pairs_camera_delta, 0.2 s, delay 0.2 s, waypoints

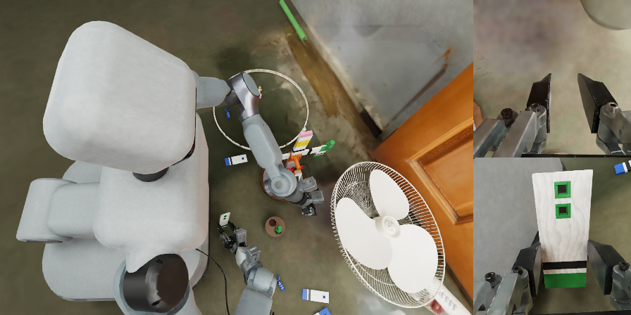R -56 278 1136, -48 -53 70, 87 -19 46, 42. L 324 225 1114, 57 47 67, 5 79 -61, 24. Camera 1290, 0 -38 -93

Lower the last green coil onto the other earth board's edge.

R: position x=+0 y=+0 z=+0 rotation rx=+0.0 ry=-0.1 rz=-0.1 grip=-42 | L: position x=-30 y=+22 z=+35 rotation rx=-10.5 ry=-26.0 rz=-19.2
